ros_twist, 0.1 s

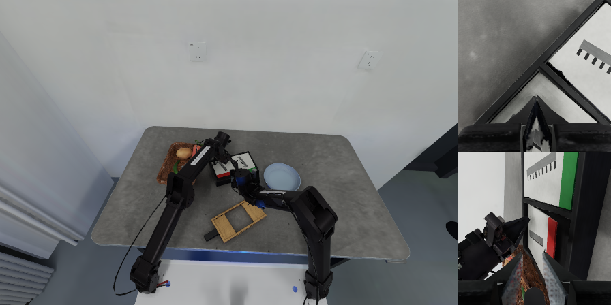R 453 7 98, 83 31 -46, -43 -16 -89, 21. L 567 48 53, 42 -22 -88, -44 -90 1, 0. Camera -97 34 851, 67 -1 -74, 2 -100 3

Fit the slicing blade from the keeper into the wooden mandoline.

right_twist: {linear: {x: 0.001, y: 0.016, z: 0.000}, angular: {x: 0.00, y: 0.00, z: 0.00}}
right_gripper: {position: 0.022}
left_twist: {linear: {x: 0.005, y: 0.003, z: -0.012}, angular: {x: 0.00, y: 0.00, z: 0.00}}
left_gripper: {position: 0.000}
